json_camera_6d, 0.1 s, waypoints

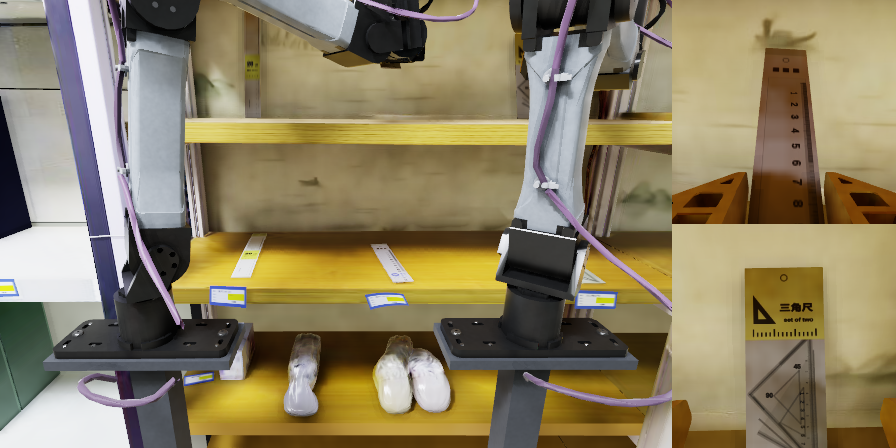R 419 -307 737, 1 -40 92, 100 1 -1, 92. L 92 -330 710, -3 -37 93, 100 -3 2, 34. Camera 293, 0 -96 -29
{"right": {"position": [0.419, -0.307, 0.737], "rotation": [0.006, -0.916, -0.401, 1.000, 0.010, -0.008], "gripper": 0.092}, "left": {"position": [0.092, -0.330, 0.710], "rotation": [-0.017, -0.927, -0.375, 0.999, -0.026, 0.020], "gripper": 0.034}}

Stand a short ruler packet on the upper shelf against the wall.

{"right": {"position": [0.418, -0.307, 0.738], "rotation": [-0.001, -0.912, -0.409, 1.000, 0.003, -0.009], "gripper": 0.093}, "left": {"position": [0.102, -0.325, 0.764], "rotation": [0.009, -0.925, -0.379, 1.000, 0.010, 0.000], "gripper": 0.030}}
